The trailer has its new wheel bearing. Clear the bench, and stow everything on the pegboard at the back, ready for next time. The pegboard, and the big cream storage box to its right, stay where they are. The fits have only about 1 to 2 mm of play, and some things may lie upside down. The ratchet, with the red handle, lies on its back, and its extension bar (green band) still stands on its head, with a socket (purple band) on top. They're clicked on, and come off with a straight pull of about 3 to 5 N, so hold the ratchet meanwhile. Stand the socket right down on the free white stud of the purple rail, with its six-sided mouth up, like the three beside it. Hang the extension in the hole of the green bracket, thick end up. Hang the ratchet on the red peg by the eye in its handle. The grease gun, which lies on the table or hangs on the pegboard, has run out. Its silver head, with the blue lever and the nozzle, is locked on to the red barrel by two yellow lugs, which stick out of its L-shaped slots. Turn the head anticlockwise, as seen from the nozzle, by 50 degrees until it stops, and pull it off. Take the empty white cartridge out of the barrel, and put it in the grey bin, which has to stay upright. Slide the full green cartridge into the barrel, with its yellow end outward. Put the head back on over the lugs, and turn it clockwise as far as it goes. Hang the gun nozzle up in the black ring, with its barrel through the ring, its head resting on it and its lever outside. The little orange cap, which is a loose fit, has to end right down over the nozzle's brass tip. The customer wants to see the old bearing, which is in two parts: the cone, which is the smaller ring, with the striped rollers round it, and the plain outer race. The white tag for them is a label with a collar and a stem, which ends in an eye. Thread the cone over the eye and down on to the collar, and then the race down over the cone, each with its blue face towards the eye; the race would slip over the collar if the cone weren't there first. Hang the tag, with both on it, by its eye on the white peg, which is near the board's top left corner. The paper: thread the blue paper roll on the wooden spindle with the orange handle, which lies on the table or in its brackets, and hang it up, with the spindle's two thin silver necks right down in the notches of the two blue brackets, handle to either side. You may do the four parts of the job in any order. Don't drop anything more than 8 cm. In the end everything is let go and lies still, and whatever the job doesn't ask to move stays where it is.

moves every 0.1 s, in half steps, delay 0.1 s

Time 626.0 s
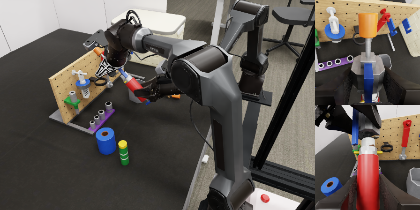C539 R485620416407529522528518594038 L466604425475576560563466570046

R552476576481500490490 L497500521507502504490
R568452603478504493490 L491502539515506511490
R572434625482510500490 L470498571532504529490
R567426630485514508490 L453494594544504545490
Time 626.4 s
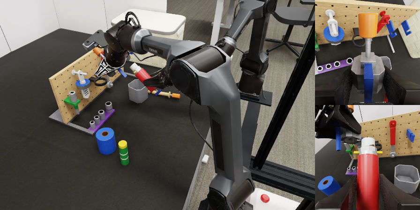C539 R495612430408533521530526592038 L464605428472571564566466567046

R555434616490516511490 L438488600543492559490
R545446600492516510490 L428482592541482566490
R531466569496512507490 L427482571533468566490
R521480551497510503490 L426486553523458569490
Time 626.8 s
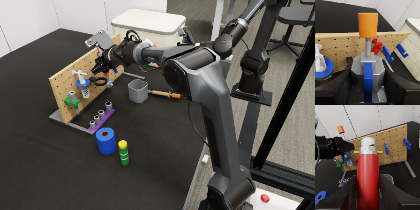C539 R502601447408527527536534587038 L453605445449542575573475564046

R511494528498506500490 L436510526510444559490
R506502517 L450530508500436549490
R504506509 L473544492493440537490
R504506509 L492550483488448526490
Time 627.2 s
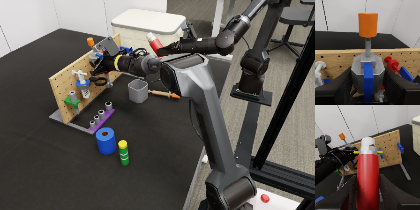C539 R503599449408526529537535586038 L443612449420521556555491583046

R504504507 L500552484489464515490
R504504507 L503550487492476510490
R501504506 L502538491498488507490
R501504504 L503526495499494506490
